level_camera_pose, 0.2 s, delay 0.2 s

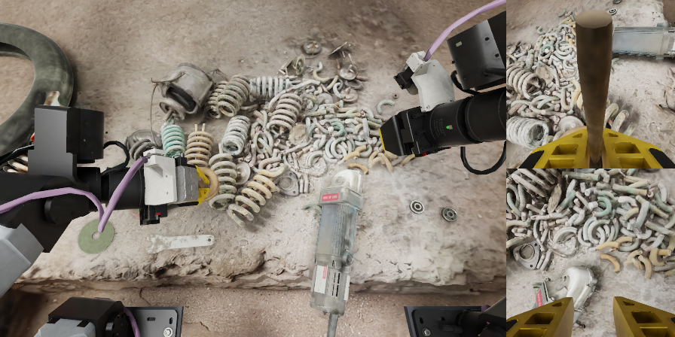R 237 385 255, -22 88 42, 94 8 33, 26. L -80 402 169, 84 49 23, 11 27 -96, 7. Camera 582, 0 89 45, 100 0 0
R559596314478588542594508533026 L480601292584549523511527404007

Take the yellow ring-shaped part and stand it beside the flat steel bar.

R567609320481596523598519503027 L470613291578550537527527407000
